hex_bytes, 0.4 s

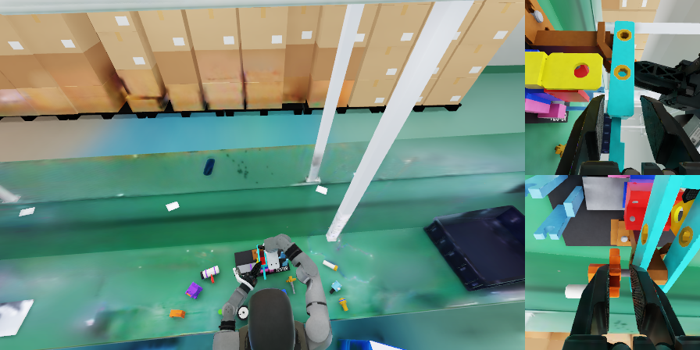R 20 1000 410, -6 96 26, -98 -1 -20, 16. L -26 1013 348, 55 1 83, 0 -100 1, 32. Camera 1129, -1 75 66, 100 1 0

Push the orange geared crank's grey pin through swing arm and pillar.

76480E7CA8017FE7FBCC88008008008008008009D6
